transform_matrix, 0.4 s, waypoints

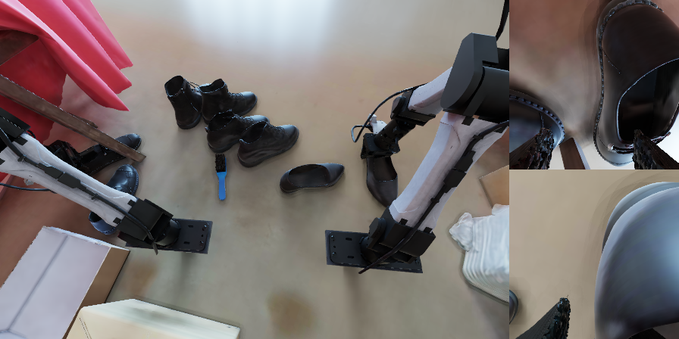R 338 -338 46, 1 11 -99, 8 -99 -11, 33. L 210 639 108, 29 3 -96, 72 65 23, 53. Camera -78 -1 719, 44 8 -89, 9 -100 -4
right matrix: 0.997 0.083 0.008 0.338 0.081 -0.990 0.114 -0.338 0.017 -0.113 -0.993 0.046; gripper: 0.033
left matrix: -0.627 0.724 0.287 0.210 0.761 0.648 0.025 0.639 -0.168 0.234 -0.958 0.108; gripper: 0.053

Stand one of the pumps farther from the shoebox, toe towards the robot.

right matrix: 0.995 0.099 0.004 0.337 0.098 -0.992 0.081 -0.345 0.012 -0.080 -0.997 0.082
left matrix: -0.656 0.711 0.252 0.228 0.754 0.623 0.206 0.649 -0.011 0.325 -0.945 0.083
